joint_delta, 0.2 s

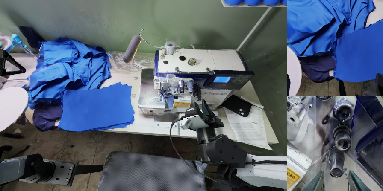R joints 64 102 20 81 62 -48, 272 -175 156, 100 4 -1, 3 -66 75, 29. L joints 14 77 98 -85 5 12, 268 451 318, 45 2 -89, 2 -100 -2, 98. Camera 56 6 575, 50 7 -86, 9 -100 -3

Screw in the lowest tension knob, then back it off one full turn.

R505486484499492907499
